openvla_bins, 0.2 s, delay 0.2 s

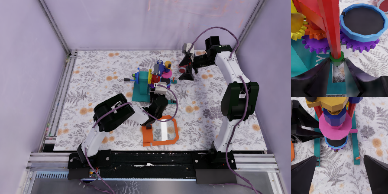R 182 -137 958, -87 13 48, 13 -87 47, 83. L 70 -33 1059, 9 -76 64, 99 10 -2, 22. Camera 965, -1 -51 -86

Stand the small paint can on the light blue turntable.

135 115 127 119 150 148 253 128 128 128 128 128 128 0
